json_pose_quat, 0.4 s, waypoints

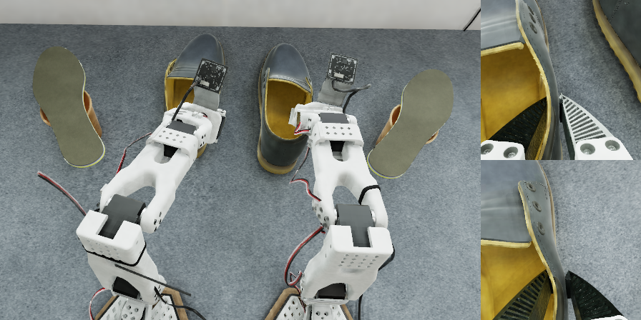R 296 -136 65, 57 -5 -82, -18 -98 -7, 6. L 300 26 61, 67 -19 -72, -32 -95 -4, 4. Camera -6 2 549, 42 -3 -91, 2 -100 4
{"right": {"position": [0.296, -0.136, 0.065], "rotation": [0.004, -0.948, 0.099, -0.302], "gripper": 0.006}, "left": {"position": [0.300, 0.026, 0.061], "rotation": [0.043, 0.914, -0.155, 0.373], "gripper": 0.004}}

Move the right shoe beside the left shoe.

{"right": {"position": [0.296, -0.136, 0.066], "rotation": [0.003, -0.948, 0.109, -0.300], "gripper": 0.020}, "left": {"position": [0.299, 0.028, 0.061], "rotation": [0.040, 0.912, -0.162, 0.375], "gripper": 0.020}}
